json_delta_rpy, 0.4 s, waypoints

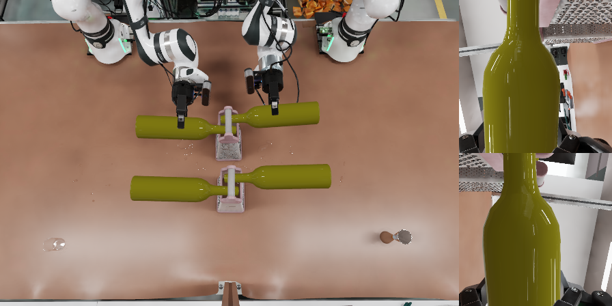R 488 -149 225, 100 0 1, -1 13 99, 77. L 443 162 226, 100 1 0, 0 14 -99, 77. Camera 832 8 1061, -31 0 -95, 1 100 0

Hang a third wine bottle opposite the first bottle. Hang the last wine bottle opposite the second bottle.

{"right": {"position": {"x": 1.2, "y": -6.9, "z": -2.5}, "rotation": {"roll": -0.3, "pitch": 0.2, "yaw": 0.1}, "grip": 0.40}, "left": {"position": {"x": 0.9, "y": 5.2, "z": -4.9}, "rotation": {"roll": -0.7, "pitch": -0.1, "yaw": 0.0}, "grip": 0.41}}
